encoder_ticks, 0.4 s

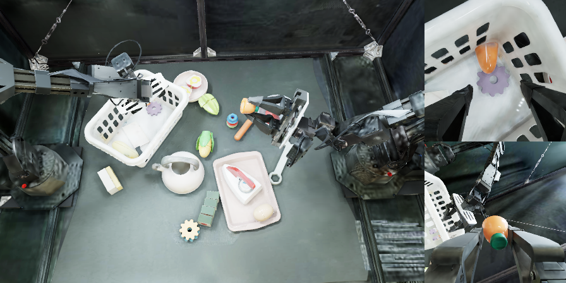R joints 1 -20 68 21 -61 -83, 59 -109 262, 28 94 18, 29 -26 92, 28. L joints 19 5 29 37 57 -123, 211 172 83, 50 8 -86, 47 -86 19, 49. Camera -317 -25 862, 44 0 -90, -3 -100 -2
2055,1816,2824,2282,1351,1099,28,2264,2101,2374,2465,2702,645,49

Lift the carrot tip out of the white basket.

2063,1833,2825,2284,1345,1095,7,2265,2103,2382,2466,2704,643,50
